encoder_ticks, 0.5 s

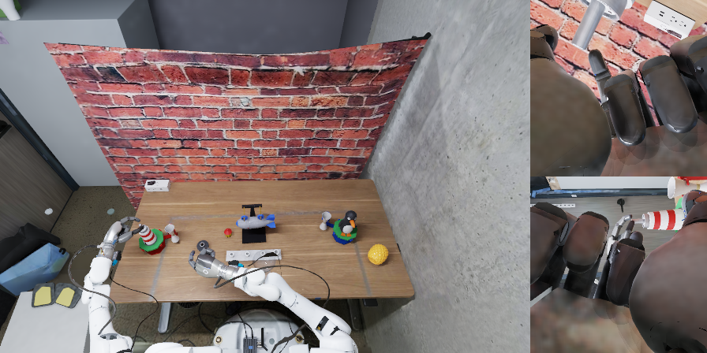R joints -39 -21 -50 -125 -125 29 7, 431 228 266, 92 27 -29, 10 -86 -50, 49, tips -71 -134 230, -66 -195 230, -30 -140 134, -6 -137 140, 10 -146 127. L joints 51 50 -11 -58 -8 -26 -17, 600 554 224, 52 -68 -52, 78 62 -3, 34, tips -61 149 219, -59 192 219, -28 154 120, -7 157 116, 12 162 110. Camera -71 -41 1339, 65 0 -76, -2 -100 -1
1608,1808,1476,620,626,2378,2123,49,-71,-134,230,-66,-195,230,-30,-140,134,-6,-137,140,10,-146,127,2634,2618,1927,1392,1961,1749,1854,34,-61,149,219,-59,192,219,-28,154,120,-7,157,116,12,162,110

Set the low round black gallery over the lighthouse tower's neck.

1608,1808,1476,620,626,2378,2123,51,-71,-134,230,-66,-195,230,-30,-139,134,-6,-137,139,10,-146,127,2687,2661,1877,1368,1930,1733,1812,45,-62,146,219,-60,195,219,-28,153,120,-7,157,116,12,162,110
